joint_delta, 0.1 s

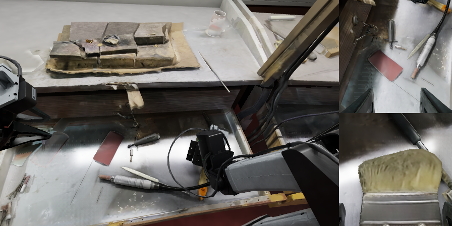R joints 10 91 15 21 23 28, 280 -247 34, 59 -29 -76, -44 -90 0, 94. L joints 14 95 83 -82 44 94, 302 186 263, 13 -69 -71, -98 -20 1, 45. Camera 57 -2 622, 55 -20 -81, -20 -97 10

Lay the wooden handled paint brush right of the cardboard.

R499503500502507505499 L500500500500500500501
